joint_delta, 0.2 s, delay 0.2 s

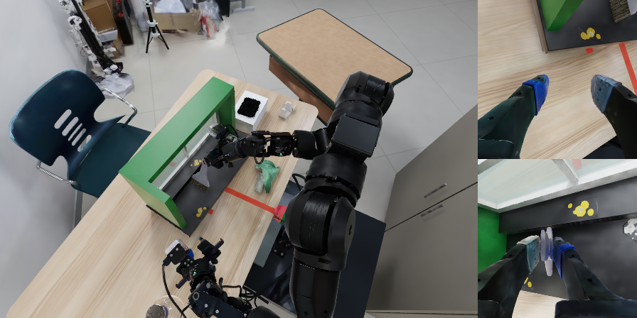R joints 7 5 -29 92 41 -34 -30, 354 -5 149, 73 29 -62, -10 -85 -51, 10. L joints 24 -56 0 90 -68 -29 26, 246 240 135, 55 -50 -67, -35 -86 37, 40. Camera 66 328 902, 22 -45 -87, -90 -44 0

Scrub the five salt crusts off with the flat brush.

R473533539534508529476490 L500500500500500500500501
